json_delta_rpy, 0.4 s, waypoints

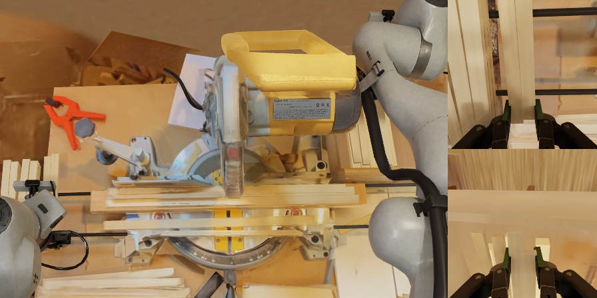R 729 -428 58, -7 11 -99, -1 -99 -11, 33. L 390 339 69, 3 3 -100, -3 -100 -3, 33. Camera 182 -33 1290, 31 -2 -95, -6 -100 0

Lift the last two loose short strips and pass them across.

{"right": {"position": {"x": 2.0, "y": 0.2, "z": 1.5}, "rotation": {"roll": -0.8, "pitch": -1.1, "yaw": -0.8}, "grip": 0.50}, "left": {"position": {"x": -7.9, "y": -2.3, "z": 17.7}, "rotation": {"roll": 0.1, "pitch": 0.0, "yaw": -0.1}, "grip": 0.00}}
